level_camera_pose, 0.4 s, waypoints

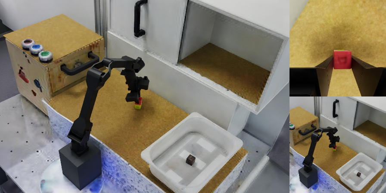R 31 1129 1300, 31 95 -8, -18 -3 -98, 28. Camera 1184, 4 65 76, 100 -6 0
R508782575531595492482497402028

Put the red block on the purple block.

R508779575531595492482497402017
